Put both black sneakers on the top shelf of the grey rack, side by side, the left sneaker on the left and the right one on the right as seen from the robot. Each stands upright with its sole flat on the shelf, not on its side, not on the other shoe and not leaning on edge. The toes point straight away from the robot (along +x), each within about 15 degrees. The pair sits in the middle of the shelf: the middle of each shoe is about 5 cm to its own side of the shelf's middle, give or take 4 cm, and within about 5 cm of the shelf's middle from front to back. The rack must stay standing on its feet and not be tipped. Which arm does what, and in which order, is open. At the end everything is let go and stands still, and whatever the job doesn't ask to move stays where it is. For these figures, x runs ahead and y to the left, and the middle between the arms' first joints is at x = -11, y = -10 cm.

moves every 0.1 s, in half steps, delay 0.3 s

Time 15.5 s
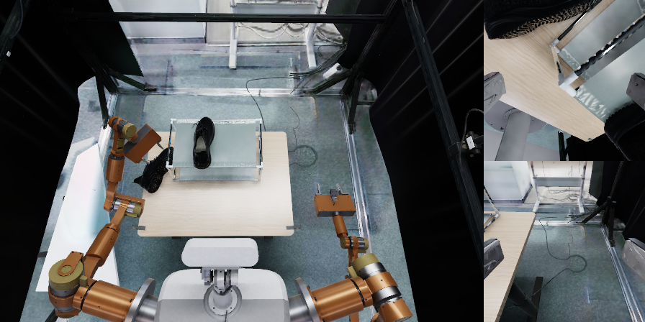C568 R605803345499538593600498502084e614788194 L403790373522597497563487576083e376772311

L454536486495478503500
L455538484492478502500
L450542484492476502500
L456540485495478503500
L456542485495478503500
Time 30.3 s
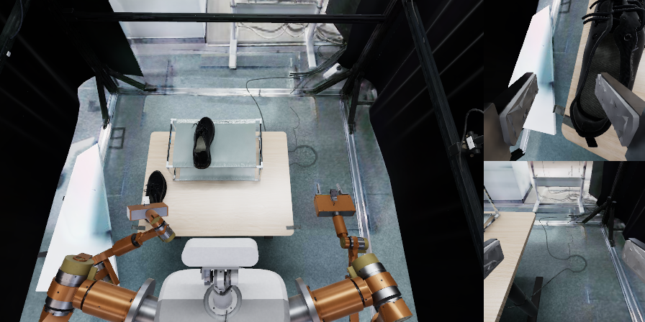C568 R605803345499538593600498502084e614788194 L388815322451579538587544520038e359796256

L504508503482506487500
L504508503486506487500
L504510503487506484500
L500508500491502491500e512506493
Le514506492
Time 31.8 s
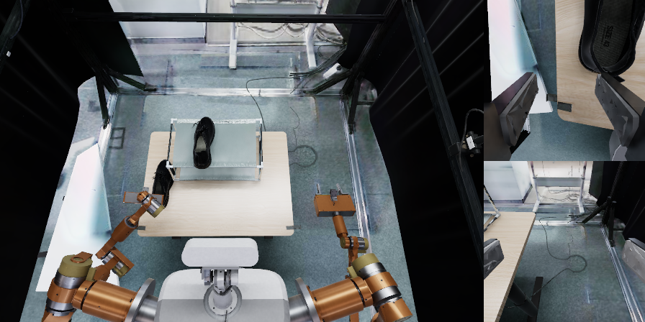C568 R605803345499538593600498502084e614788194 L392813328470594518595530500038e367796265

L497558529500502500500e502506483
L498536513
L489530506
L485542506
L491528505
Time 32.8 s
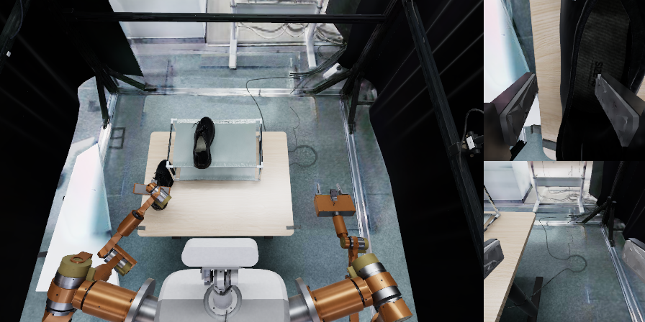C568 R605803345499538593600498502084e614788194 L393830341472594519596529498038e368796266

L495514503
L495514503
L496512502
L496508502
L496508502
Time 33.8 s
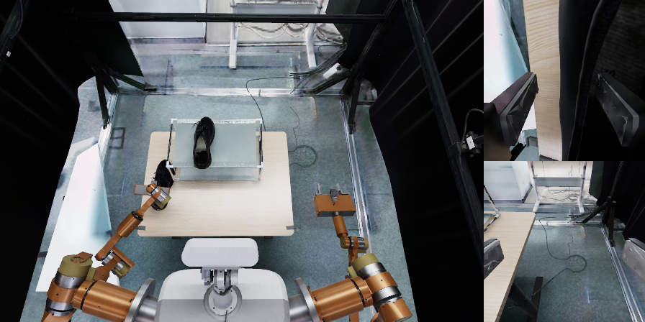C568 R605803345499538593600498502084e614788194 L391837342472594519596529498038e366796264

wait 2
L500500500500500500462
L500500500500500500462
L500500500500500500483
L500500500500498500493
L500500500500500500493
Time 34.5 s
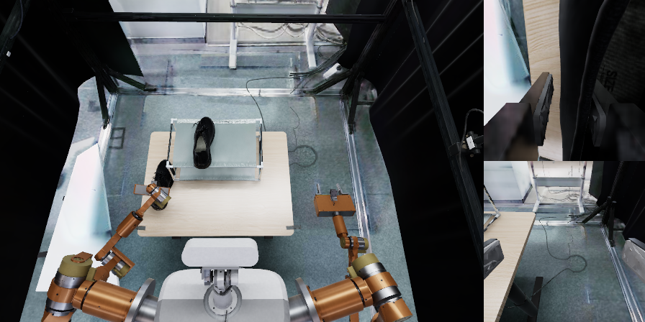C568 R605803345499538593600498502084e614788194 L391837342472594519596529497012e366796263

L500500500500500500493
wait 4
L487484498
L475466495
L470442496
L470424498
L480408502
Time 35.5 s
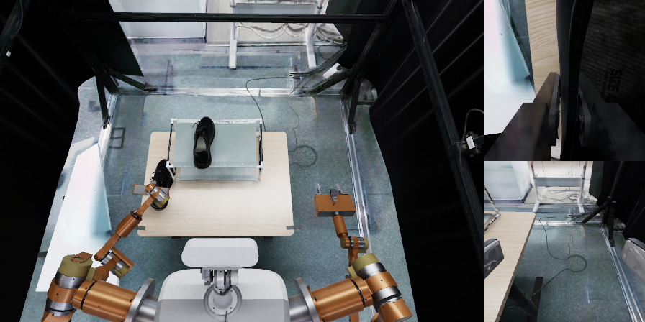C568 R605803345499538593600498502084e614788194 L389836341472594518596529497007e365796264

L488396504
L496392514
L502392520
L508392523e543472584
L512394526e549466587
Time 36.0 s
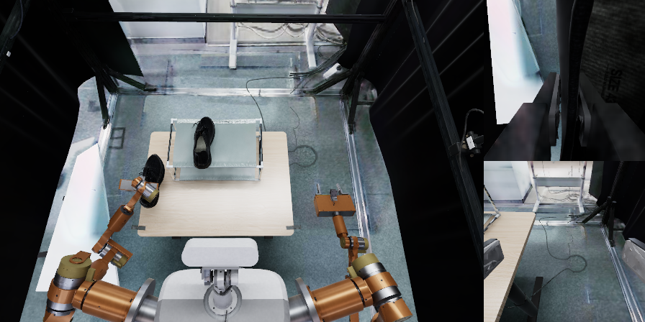C568 R605803345499538593600498502084e614788194 L383813341471594516595530497007e364793274

L528400530
L540402533
L550406534
L557410535
L555426530
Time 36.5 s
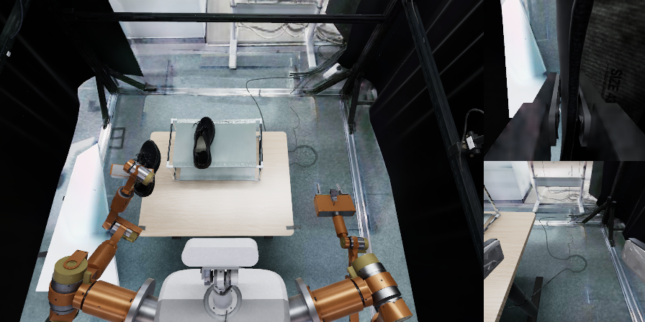C568 R605803345499538593600498502084e614788194 L386785347471594517595530498007e375783296

L552440524
L529468512
L508492502
hold
hold
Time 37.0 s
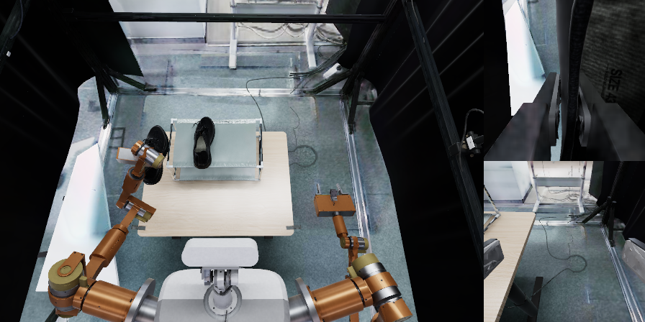C568 R605803345499538593600498502084e614788194 L400765355472594518596529497007e390770313

hold
hold
hold
L520482512
L541466521
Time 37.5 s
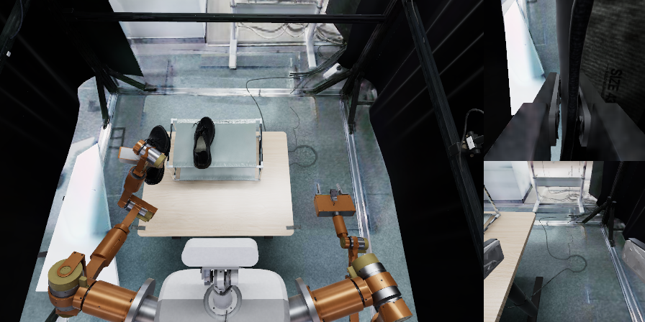C568 R605803345499538593600498502084e614788194 L401766354472594517596529497007e392769314

L552462524
L556466524
L554468525
L554470525
L559472525
L559474525
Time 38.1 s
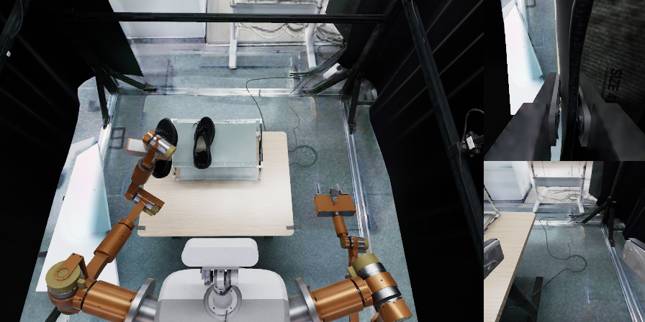C568 R605803345499538593600498502084e614788194 L412757360471594517596529497007e401761320

L561478524
L562482526
L561484524
L562488523
L565494524
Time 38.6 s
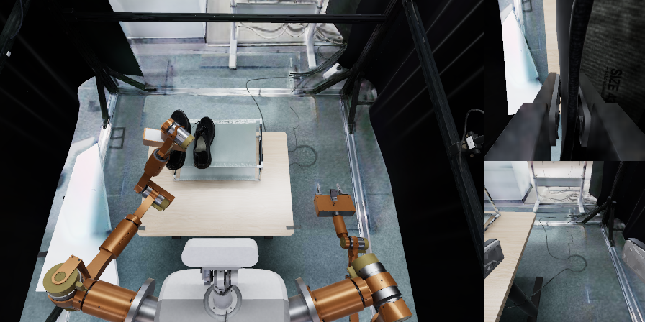C568 R605803345499538593600498502084e614788194 L427751367472594517596529497007e413752324

L562498523
L564500522498500501493e526464506
L566502521e524462507
L562502521
L562506521
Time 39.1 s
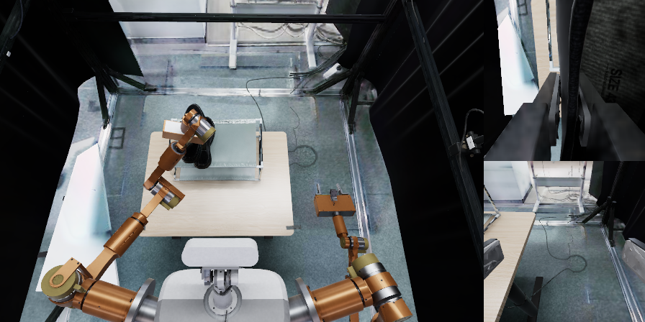C568 R605803345499538593600498502084e614788194 L444750374471594516596530498007e424744324

L565508519
L564508518
L560520515e524468498
L559530512e520472498
L554532512
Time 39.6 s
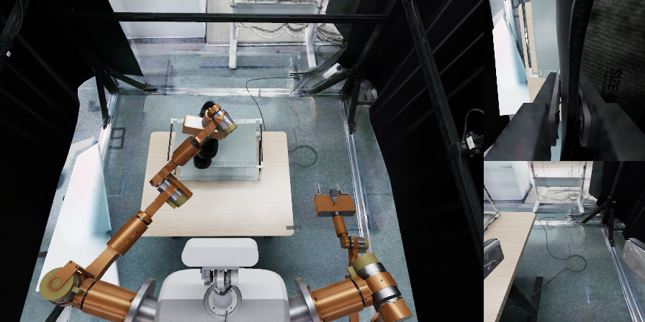C568 R605803345499538593600498502084e614788194 L462752380471594516595530497007e433735325

L544544510
L533556507
L528558505
L515560503e498510496
L505564502e487518500
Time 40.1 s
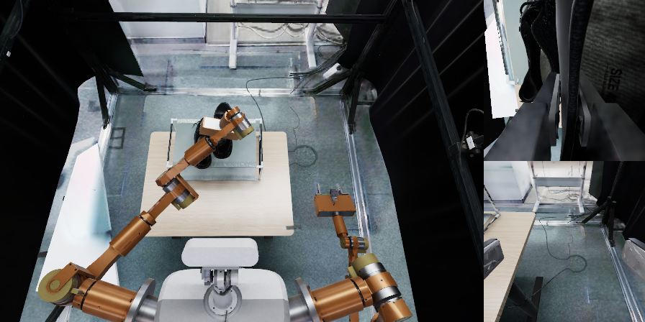C568 R605803345499538593600498502084e614788194 L476762383471594516596529497007e439730323

L501560502
L498538501
L500530500497500499493
L498532501
L497528499
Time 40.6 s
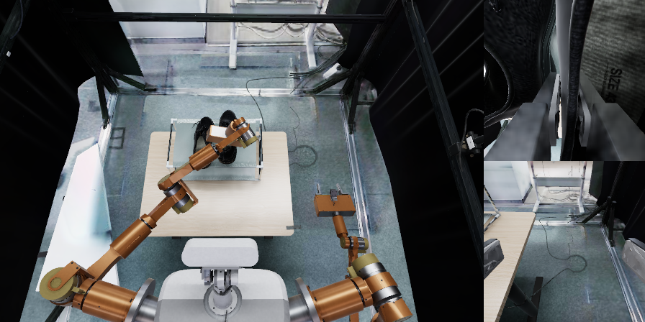C568 R605803345499538593600498502084e614788194 L480777383471594516595530497007e439735320

L497526499e485504506
L500514500e485496510
L498510501
L498512501
L500512500
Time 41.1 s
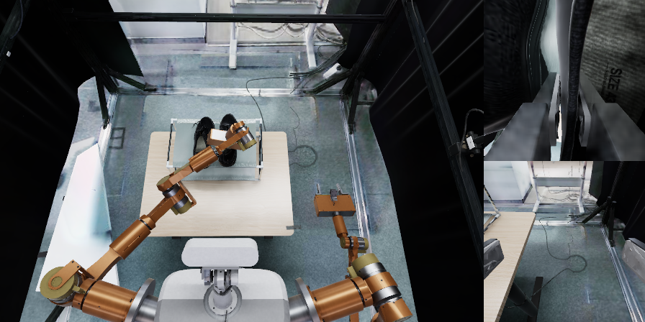C568 R605803345499538593600498502084e614788194 L480784383472595515596529496007e438737320

L500510500
L500510500e490496507
L498510501e487494509
L498508501
L498504501
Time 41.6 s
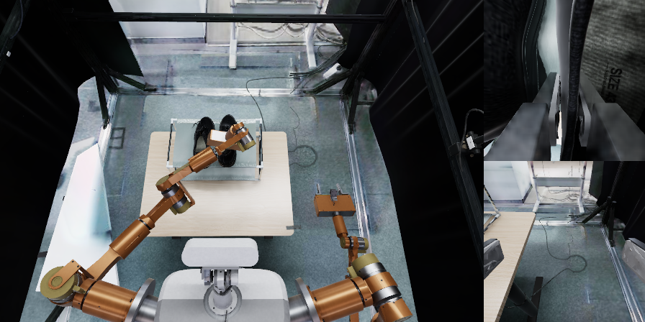C568 R605803345499538593600498502084e614788194 L479787383472595515596529496007e437738321

hold
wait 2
L499504498
L500506500
L500504500500500500523
L500502500500500500524
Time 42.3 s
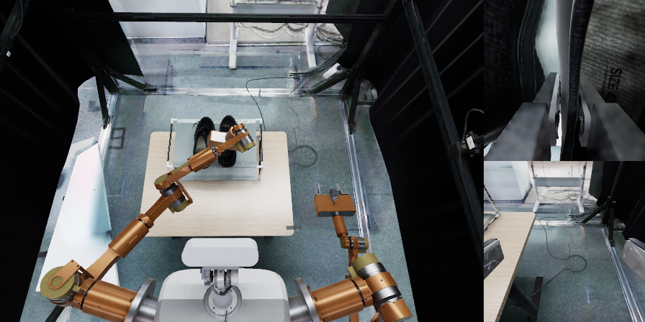C568 R605803345499538593600498502084e614788194 L479788383472595515596529497007e435737321

L500500500500500500510
hold
hold
hold
L507480496
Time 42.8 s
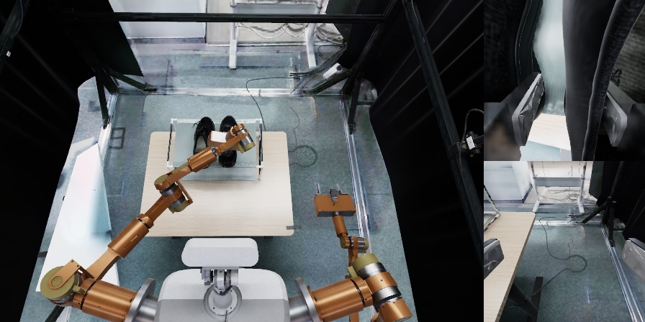C568 R605803345499538593600498502084e614788194 L480789384472595516596528497031e436737321

L511458492
L518438490
L523428488e514448513
L518424479503500501500e501456515
L506424474505500502500
L487442464509500500519
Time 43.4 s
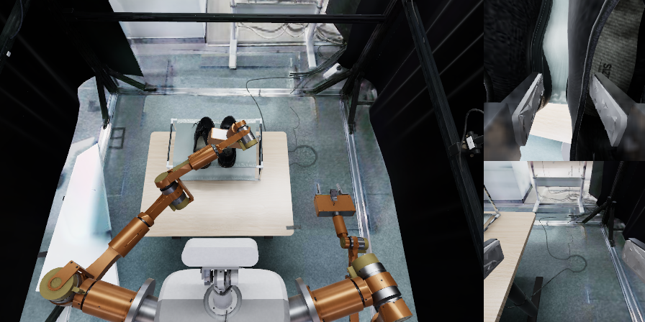C568 R605803345499538593600498502084e614788194 L482779383472595516596529497031e436733323

L471462454512502501519
L467472456512502501500
L466474457511500499514e458522511
L464472454511500499514e460518510
L463474456512500501500
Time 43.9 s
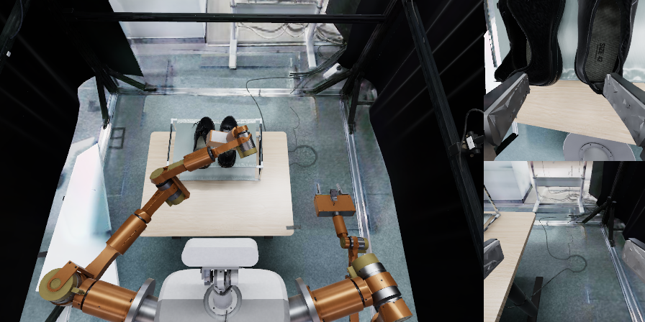C568 R605803345499538593600498502084e614788194 L481762373471593524595530498050e432731325

L470478462510500501513
L476482468507500501513
L480484472507500501500
L483488477506500499500e483498507
L487490484e482492510
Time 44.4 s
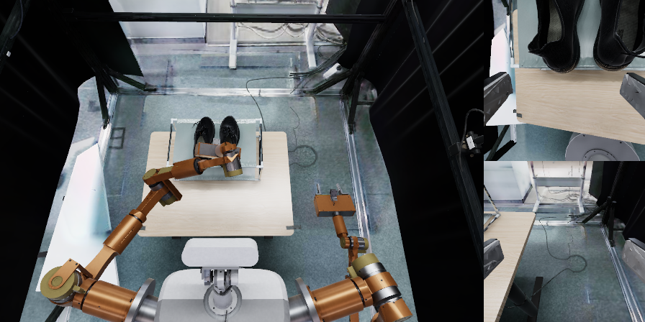C568 R605803345499538593600498502084e614788194 L472755361472590533596530501075e424737327

L489490488503500501507
L493494488503500501507
L493496492503500501500
L493496492e489490508
L495496491503500501500e487486509
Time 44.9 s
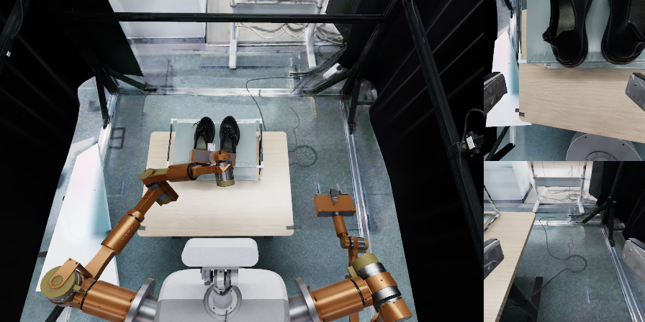C568 R605803345499538593600498502084e614788194 L468753356472589536596529503082e421738328

L494494494
L494494494
L495498496
hold
Le492492507
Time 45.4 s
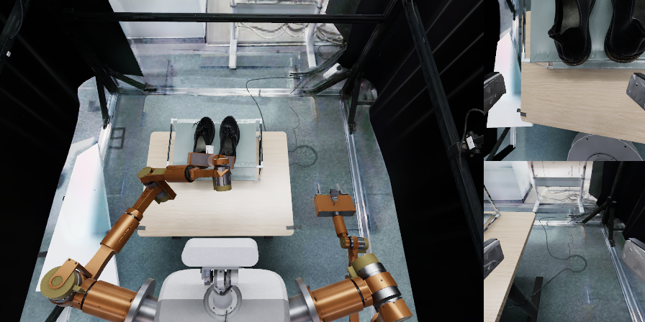C568 R605803345499538593600498502084e614788194 L467751354471588538595530504083e420737329

Le492492507
hold
hold
hold
hold
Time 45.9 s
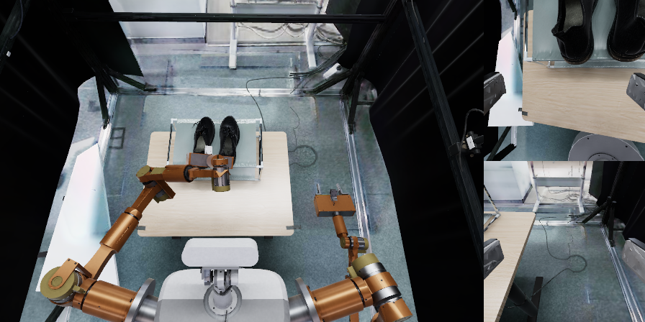C568 R605803345499538593600498502084e614788194 L466751353470588538595530504083e419736329

hold
hold
hold
hold
hold
hold
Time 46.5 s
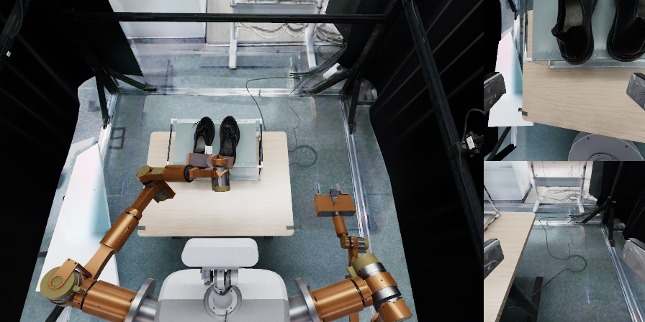C568 R605803345499538593600498502084e614788194 L466751353470588538595530504083e419736329

hold
hold
hold
hold
hold
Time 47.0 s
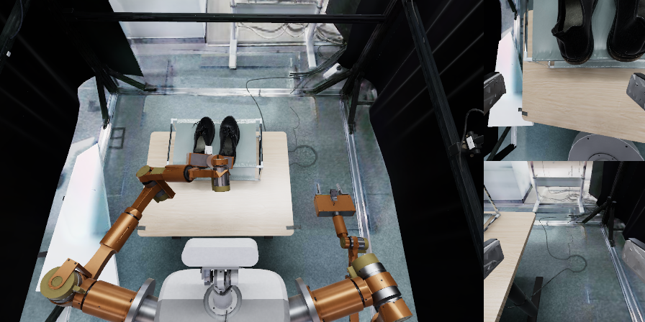C568 R605803345499538593600498502084e614788194 L466751353470588538595530504083e419736329

done
